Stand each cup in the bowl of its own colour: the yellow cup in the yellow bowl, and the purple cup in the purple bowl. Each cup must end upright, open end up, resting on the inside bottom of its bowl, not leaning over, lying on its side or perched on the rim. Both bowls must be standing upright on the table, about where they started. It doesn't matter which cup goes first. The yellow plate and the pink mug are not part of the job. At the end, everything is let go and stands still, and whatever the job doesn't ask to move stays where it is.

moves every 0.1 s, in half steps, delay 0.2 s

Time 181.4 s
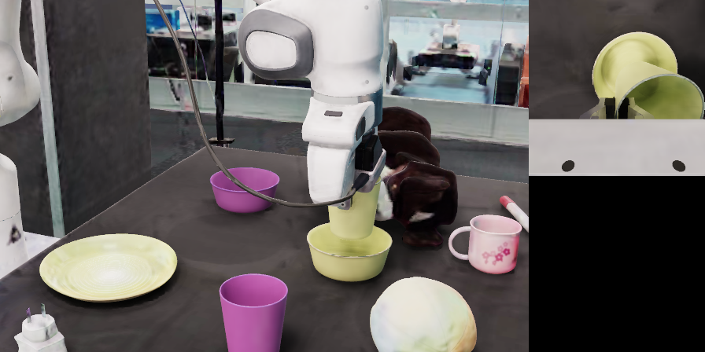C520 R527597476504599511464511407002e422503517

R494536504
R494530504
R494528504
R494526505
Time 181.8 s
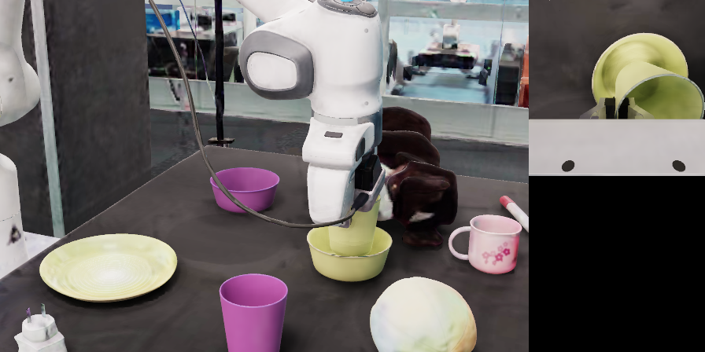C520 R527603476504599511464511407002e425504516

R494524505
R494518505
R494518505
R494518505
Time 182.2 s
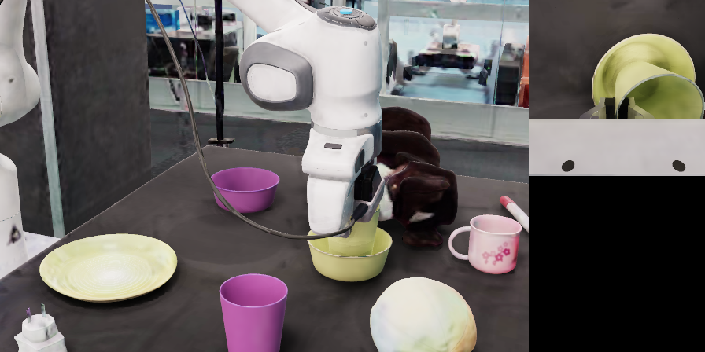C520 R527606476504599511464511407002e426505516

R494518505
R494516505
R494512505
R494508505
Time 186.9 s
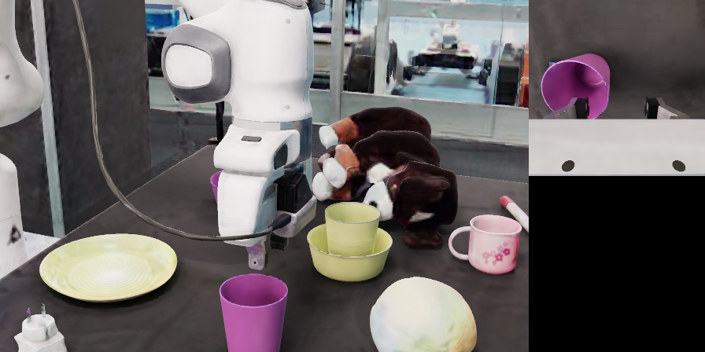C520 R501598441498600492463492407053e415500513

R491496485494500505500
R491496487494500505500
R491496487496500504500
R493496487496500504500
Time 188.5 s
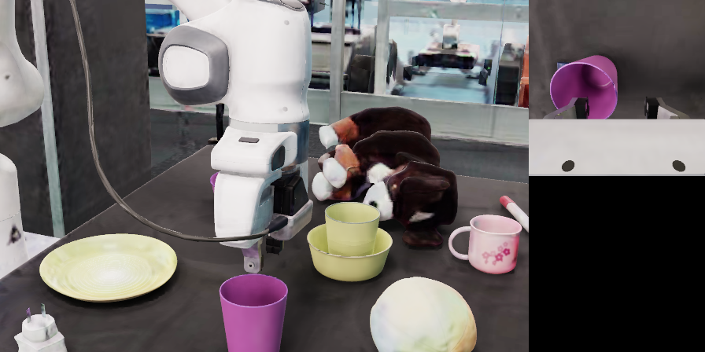C520 R499598439496599490465489407053e415500513

hold
hold
hold
hold
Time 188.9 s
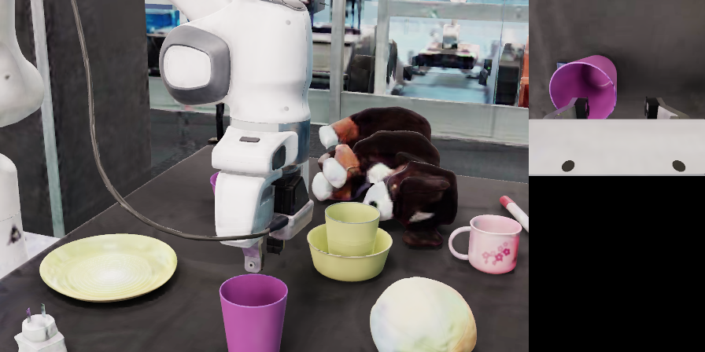C520 R500598439496599489464489407053e415501513

hold
R500506498
R500514496
R498532494
R499548492
R501556492
R500558494
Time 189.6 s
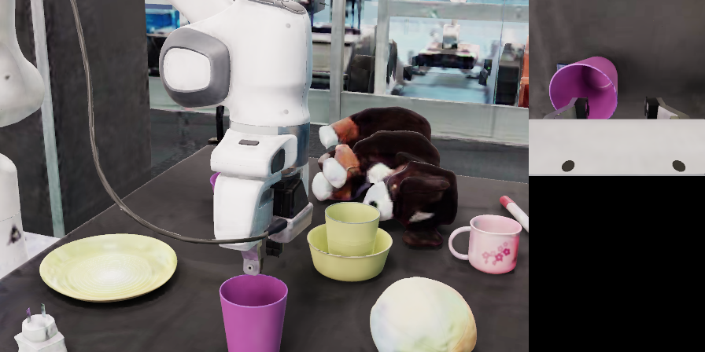C520 R499599439496599490464489408053e416501512

R498550496
R498542498
R498530500
R498522502
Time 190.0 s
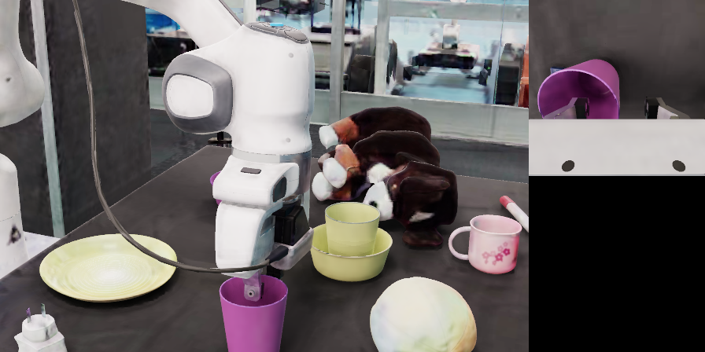C520 R499607437495599489464488408053e419503510

R498514504500500498475
R498508504500500498475
R496506504500500498487
R496506504
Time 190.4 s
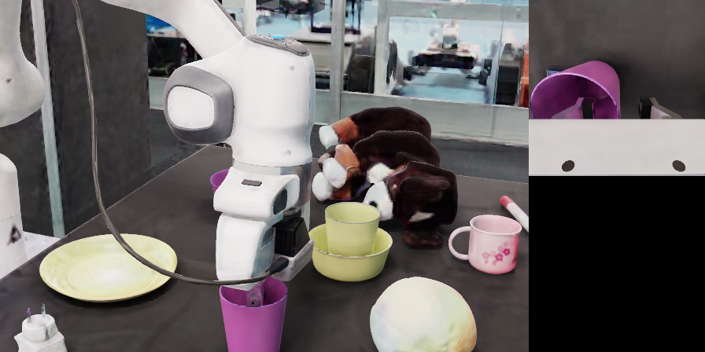C520 R499609437494599489464488408030e420504510

R496506504
R496506504
R498506504500500498472
R498506504500500498472
R498504504500500498487
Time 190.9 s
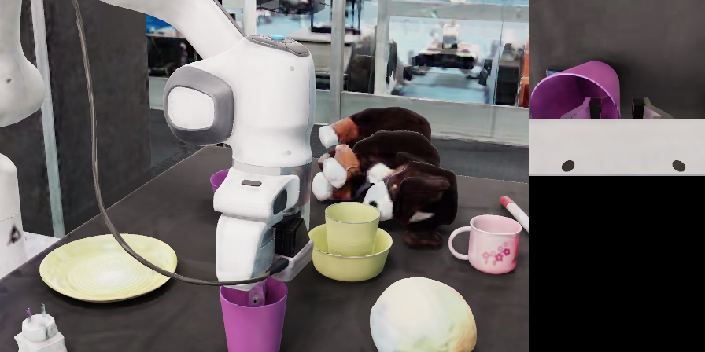C520 R499609437495599489464488408014e420504510

R498502504
R498502504
R498502504
R498492504
R498482504
R497450508
R497418514
R496398530
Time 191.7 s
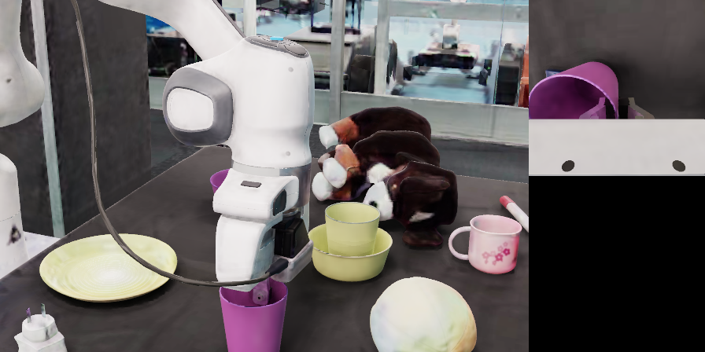C520 R499609437495599489464488408003e420504510

R492390546
R492410550
R492434548
R489464533
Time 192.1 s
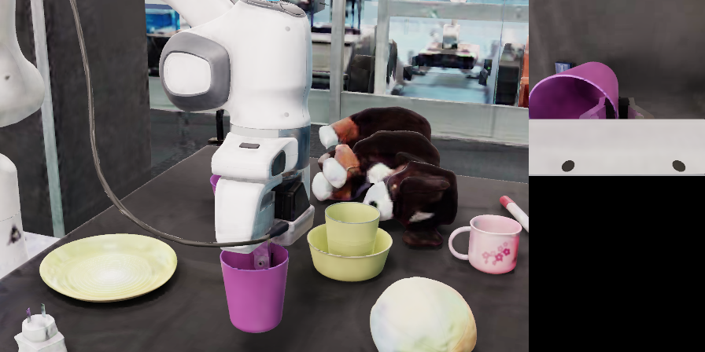C520 R500596440497599489463489408003e414500513

R486484523
R487494515
R487494513
R489492511
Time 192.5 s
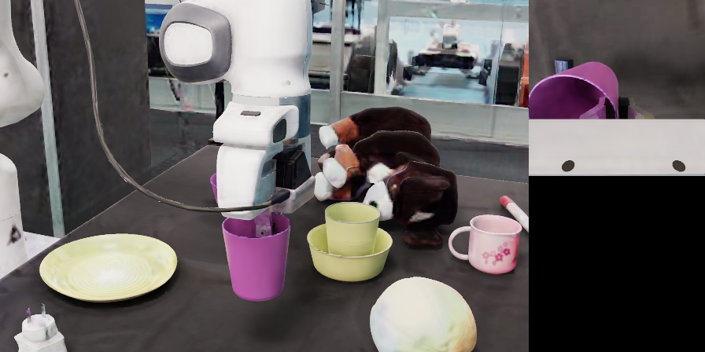C520 R500592443497599489463489408003e412499515

R491490511
R491490511
R491490511
R491490511
R491490509
R493492507
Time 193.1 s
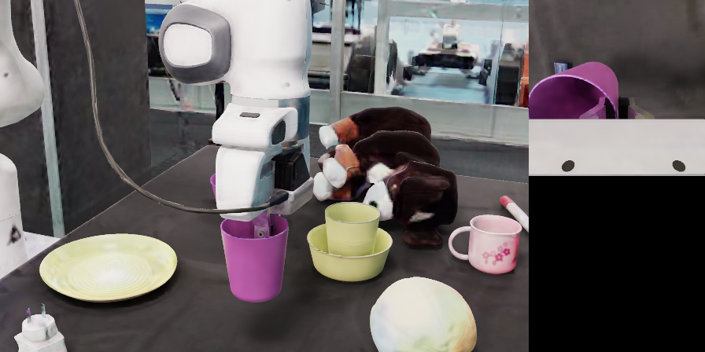C520 R500592444496599489463489408003e411498516

R494494504
R494498502
R496500500
hold
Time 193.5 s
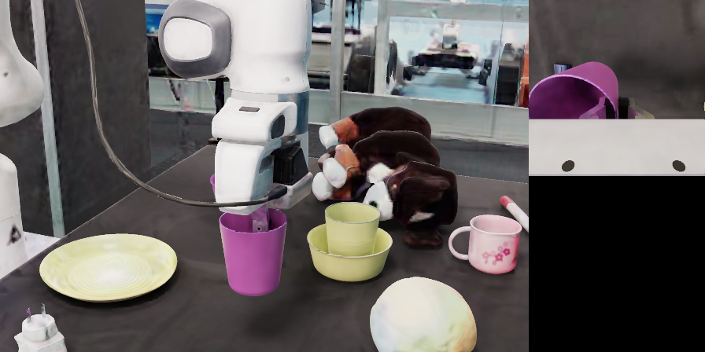C520 R499591445496599489464489408003e411498516

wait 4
R497498508
R496498520
R496494548
R496490574
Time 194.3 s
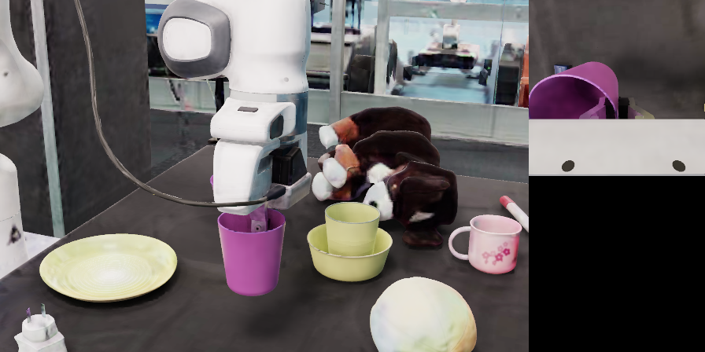C520 R499591445495599489463489408003e410498517

R495490564
R494488572
R492488578
R491488588
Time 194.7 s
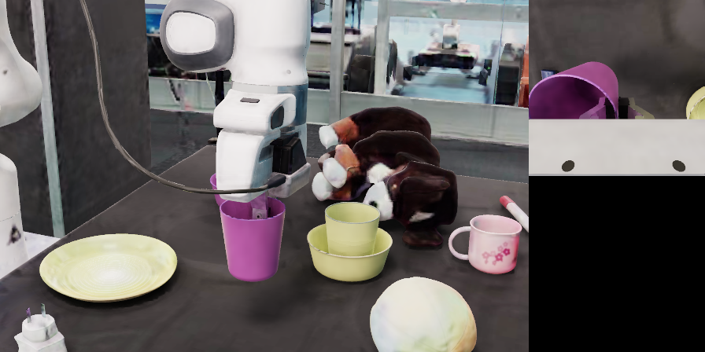C520 R499591454495599489464488408003e407496519

R490488596
R490488600
R490490600
R490490600
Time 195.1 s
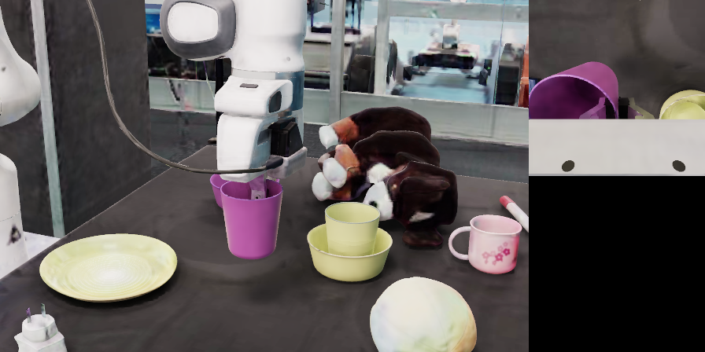C520 R498589466495599490464489408003e402495523

R490492598
R490492596
R490494596
R490494596
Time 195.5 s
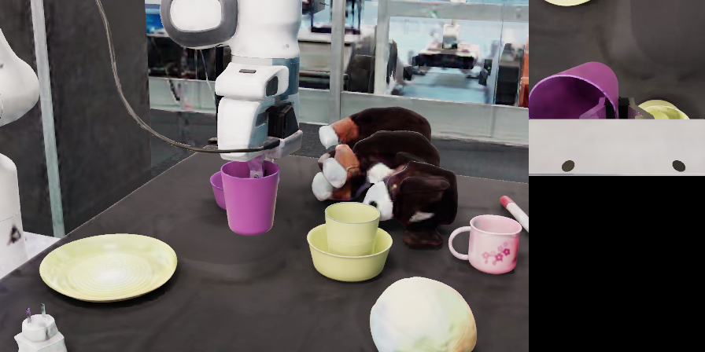C520 R498588483495599490464489408003e396493528

R490494596
R490494596
R492496598
R492496596
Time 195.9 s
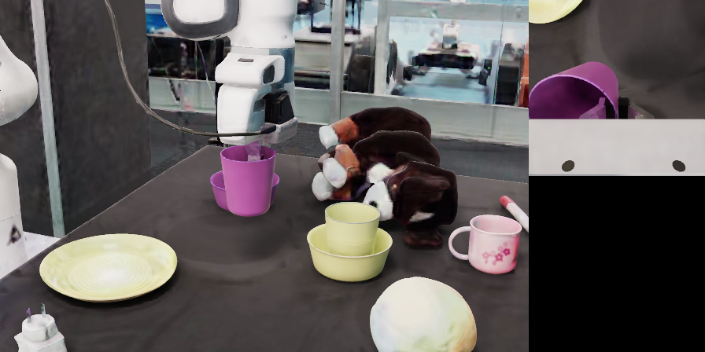C520 R497588497495599489464488408003e391492531

R494496598
R494496600
R494498600
R496498602
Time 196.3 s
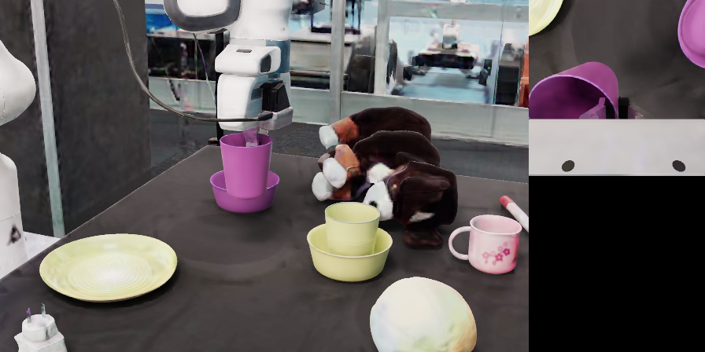C520 R496588510495599488464487408003e388492534

R496498604
R496498602
R496500602506502498499
R496500604506502500499
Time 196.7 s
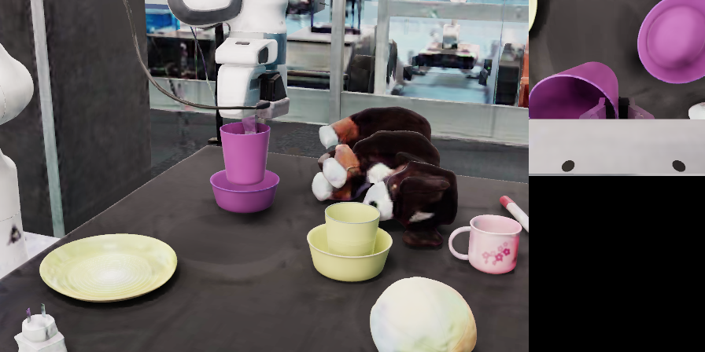C520 R495588526495599487464486408003e386492536

R496502596506502500499
R497506588506502500499
R498508574506502500499
R499510564506502500499
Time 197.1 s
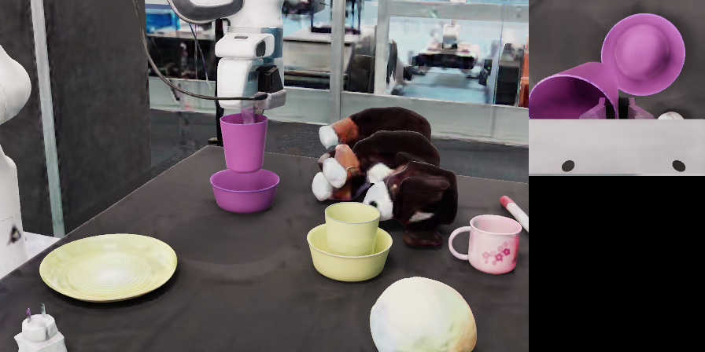C520 R494588538496599486465486408003e385492537

R502512552508502501499
R505516543508502501499
R507518537508502501499
R507520533508502501499
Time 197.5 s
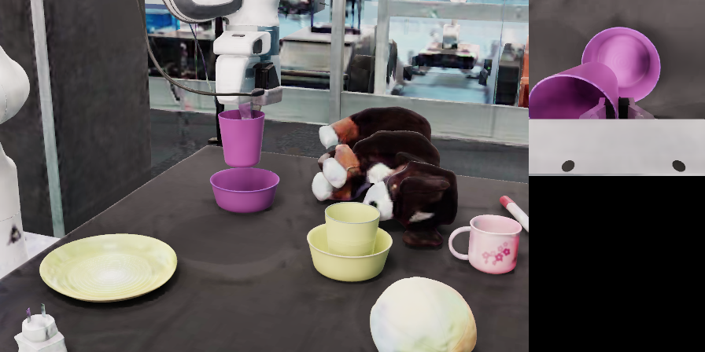C520 R493589547496599486465486408003e385492538

R511522533508502501499
R511522533508502501499
R514526529508502499499
R514528527508502499499
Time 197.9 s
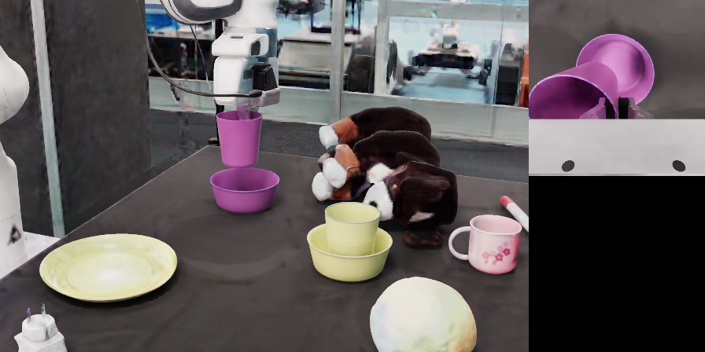C520 R492590549495599486464485408003e385492538

R514524523508502499499
R515518519508500499499
R515512517508500499499
R515510517508500499499
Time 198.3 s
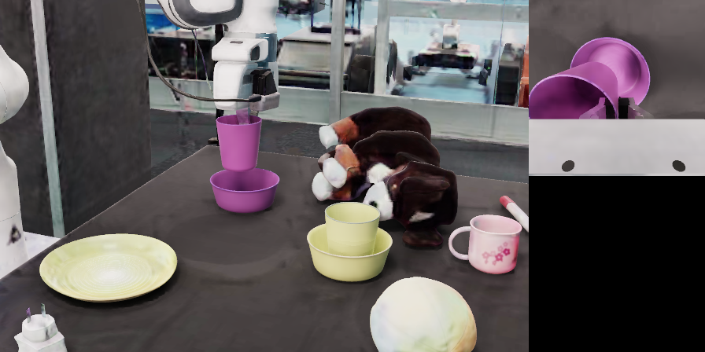C520 R492592550495599486464485408003e386492538

R515510517508500499499
R515510517508500499499
R515510517508500499499
R515510517508500499499
R513508515506500500499
R511506509
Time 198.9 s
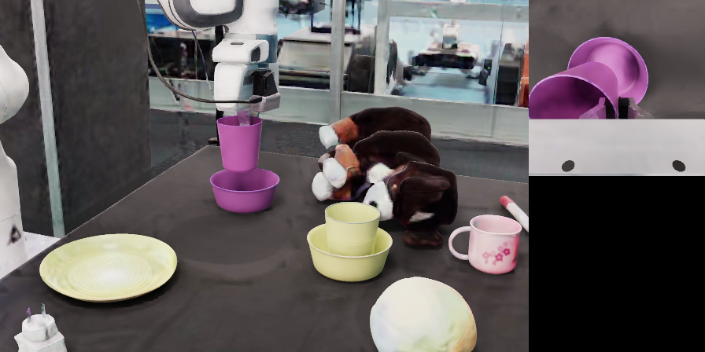C520 R492593551496599487464487408003e387492538

R510502503
R510498501
R510494501
R510494501
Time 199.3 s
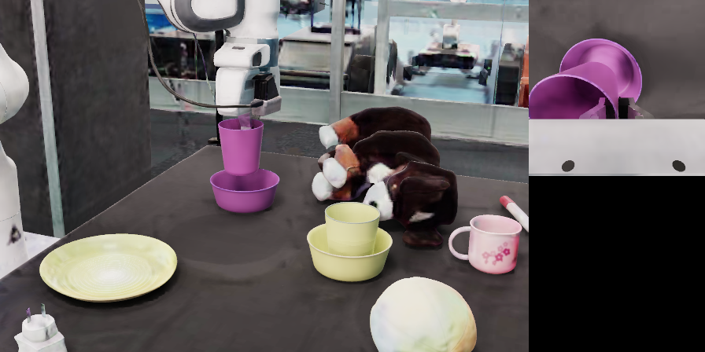C520 R493595552495599488464487408003e388492538

R508494499
R506496498
R506496498
R506496498
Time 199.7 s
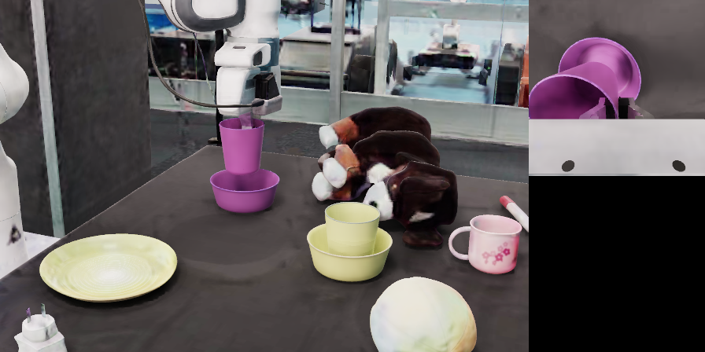C520 R493594552496599489464488408003e389492538

R506496498
R506496498
R506496498
R504498498
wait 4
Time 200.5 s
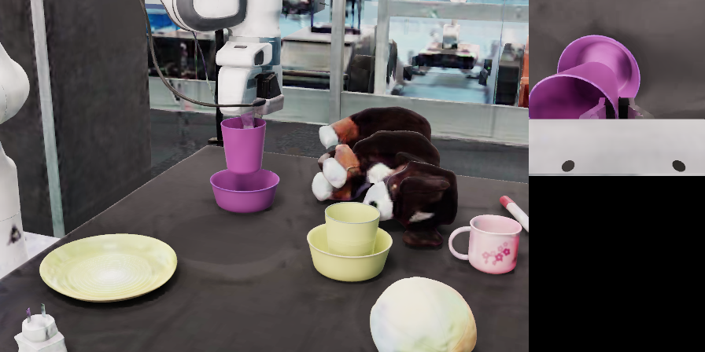C520 R494594552496599489463488408003e389492538

hold
R500508498
R500518498
R500536498
R500548498
R500542498
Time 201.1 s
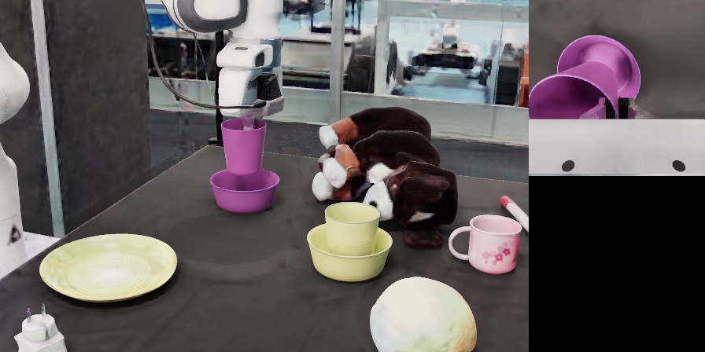C520 R494595552495599489464488408003e390492538

R498544496
R496540496
R494534496
R495532494496500496499
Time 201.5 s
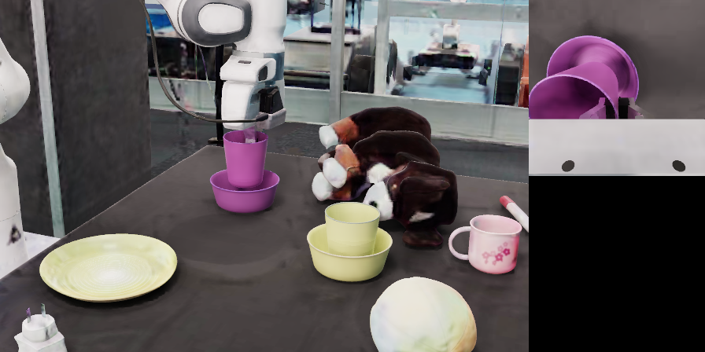C520 R495601553493599491464489407003e394493538

R495528494496500496499
R495528494494500496499
R495522494494500496499
R495522494494500496499
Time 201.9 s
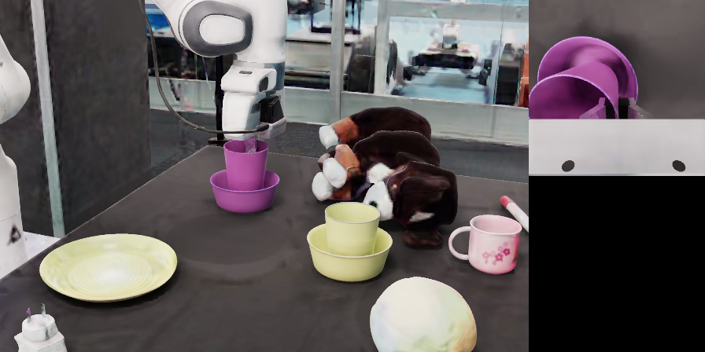C520 R495605553493599492464490407003e397493538

R495522494495500494499
R493520491495500494499
R493518491492500495499
R493514491492500495499
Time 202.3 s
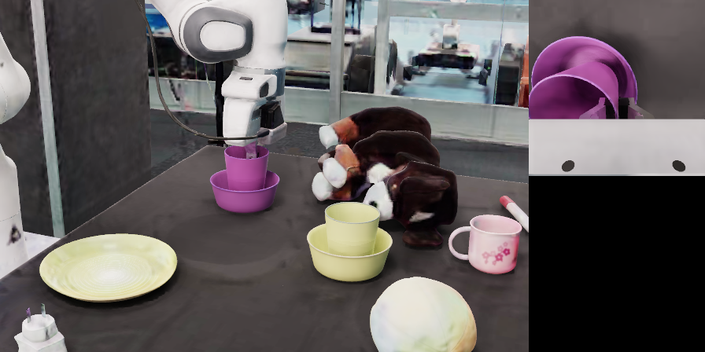C520 R495607553494600492465491407003e398493537

R495510494492502495499
R495508494494502496499
R495506494494502496499
R495506494494502496499
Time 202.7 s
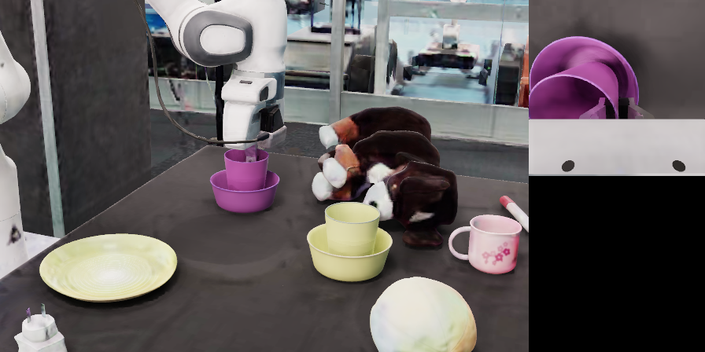C520 R495608553493599492465490407003e399493537

R494506496494502496499
R494506496494502496499
R494506496494502496499
R494506496494502496499
R494506496494502496499
R492506495494502496499
R494504498
R494502498
R494502498
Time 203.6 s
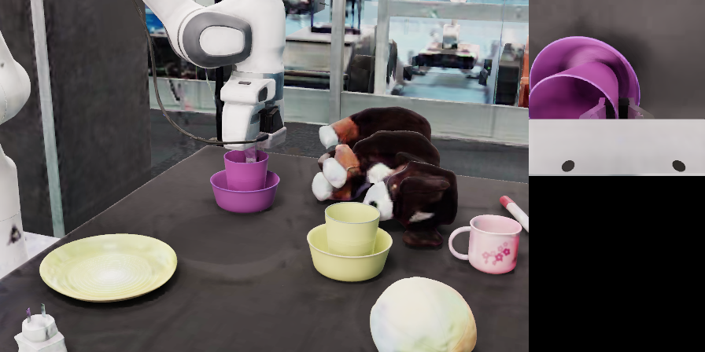C520 R495608552495599490464489407003e399493537

R494502498
R492502497
R492502497498500498527
R492502497498500500527
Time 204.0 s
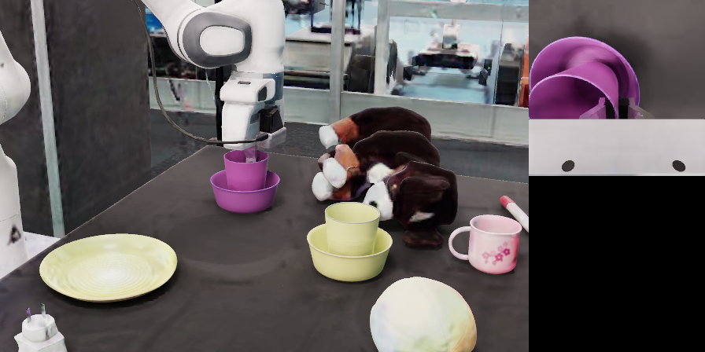C520 R495608552495599490464489407003e399493537

R494500498500500500517
R498496498
R500494498
R500494498
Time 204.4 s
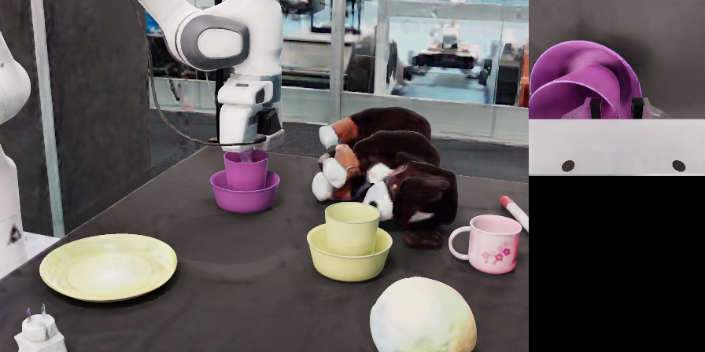C520 R494609552495599489464488407028e399493537

R500494498
R500484500500500500526
R500472500500500500526
R502442504500500500513
R501414508
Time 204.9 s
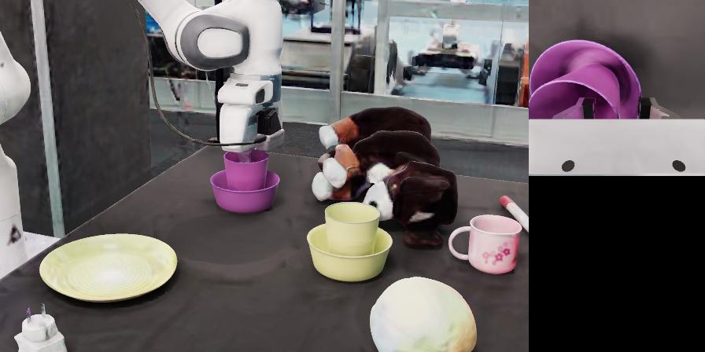C520 R494609552496599489464489407052e398493538

R501392512
R501380518
R498390520504498504527
R496406520504496504527
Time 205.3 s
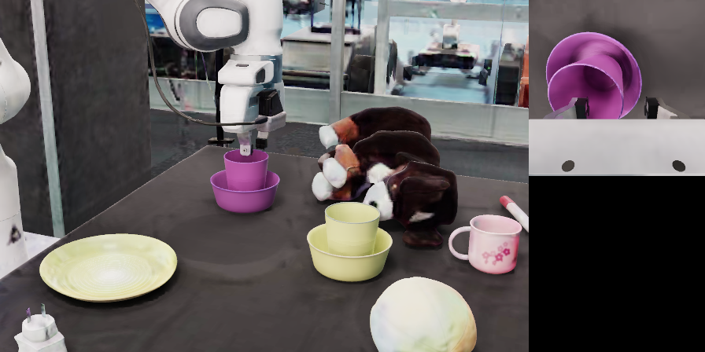C520 R495597552497599487462487408053e392493538

R497432518505496506514
R497454516505496506500
R497472514507496507500
R497484512507496507500
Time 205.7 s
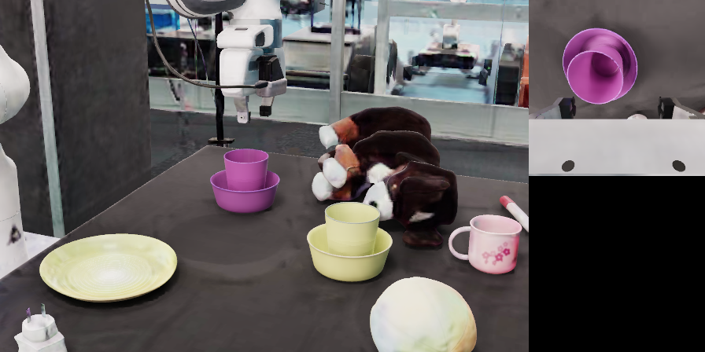C520 R495586553499599486462487408079e386492539

R497488512507496509500
R497490510505496508500
R497488510505496506500
R497488510505496506500
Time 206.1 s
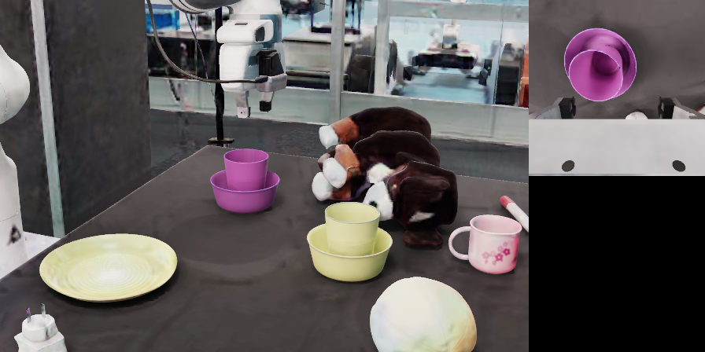C520 R495585553498599487462487408079e385492539

R497488510505496506500
R497488510505496506500
R497488510505496506500
R497488510505496506500
R499490510505496506500
R502494506504498504500
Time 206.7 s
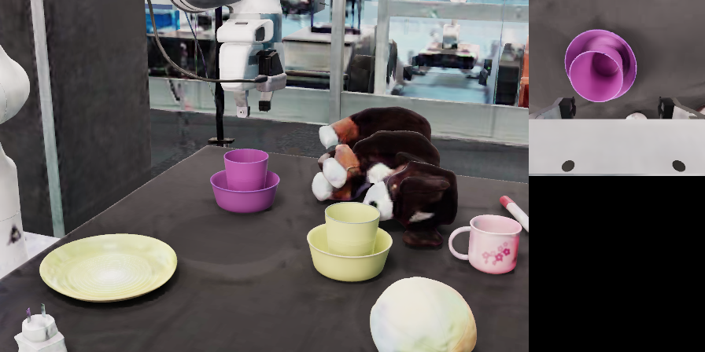C520 R495585554497599487463487408079e385492539

R502498504
hold
hold
hold
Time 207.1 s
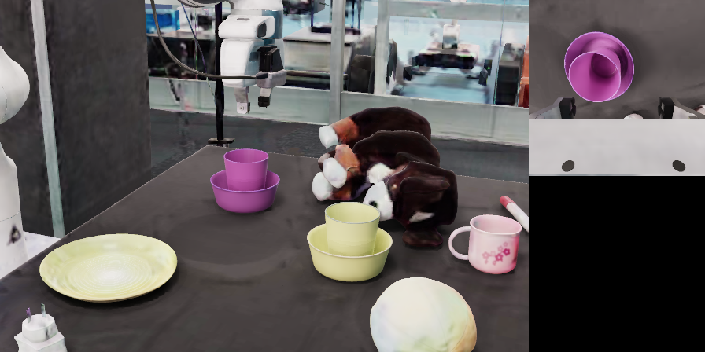C520 R495584554496599488464488408079e385492539

hold
hold
hold
hold
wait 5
